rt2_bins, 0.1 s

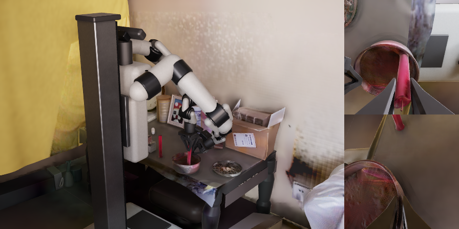R 348 -79 60, -33 69 -65, 94 15 -31, 6. L 244 -138 141, 1 0 -100, -100 1 -1, 18. Camera -1063 -1122 905, 72 60 -34, 64 -77 0

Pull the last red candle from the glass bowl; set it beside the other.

0 128 128 128 128 128 128 255 127 129 127 129 129 128 255
